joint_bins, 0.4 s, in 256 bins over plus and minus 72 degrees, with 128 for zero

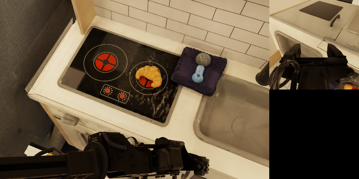R joints -52 -18 58 11 12 -74, 154 -198 65, 38 -45 -81, -9 85 -52, 56. Camera 19 -153 565, 41 18 -89, 40 -92 0

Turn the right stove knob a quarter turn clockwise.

146 146 154 160 63 109 254
